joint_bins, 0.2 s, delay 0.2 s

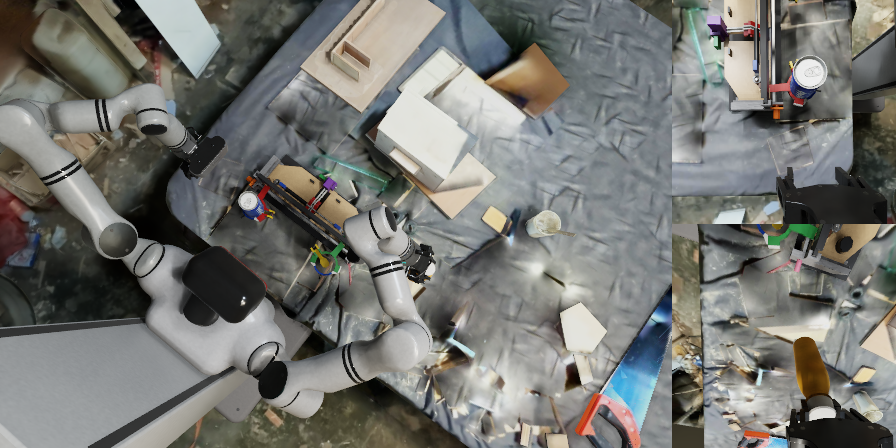R joints 91 53 -147 -84 -89 -106 121, 377 -322 262, 16 -48 -86, 95 32 0, 36. L joints -77 -19 157 113 -125 -71 -310, 238 287 207, 0 -1 -100, -100 0 0, 63. Camera 179 -200 1321, 14 11 -98, 63 -78 0

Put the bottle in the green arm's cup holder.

138 133 130 129 136 119 141 0 128 128 128 128 128 128 128 255
